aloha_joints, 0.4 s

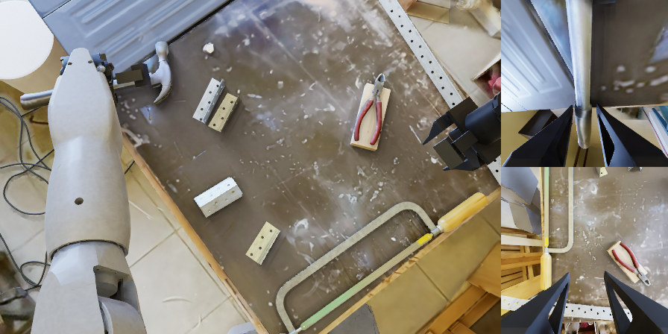R joints -57 -65 79 96 -11 -4 69, 508 -280 142, -15 40 -90, 94 33 -1, 54. L joints 61 15 -66 -19 -33 6 52, 833 302 19, 28 16 -94, -96 5 -28, 38. Camera 436 85 914, 17 -5 -98, -26 -97 0
[1.056, 0.270, -1.150, -0.335, -0.572, 0.107, 0.909, 0.42, -1.001, -1.130, 1.374, 1.674, -0.199, -0.064, 1.212, 0.60]

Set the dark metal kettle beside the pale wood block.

[1.057, 0.267, -1.149, -0.338, -0.575, 0.113, 0.903, 0.00, -1.000, -1.130, 1.376, 1.673, -0.198, -0.068, 1.213, 0.60]
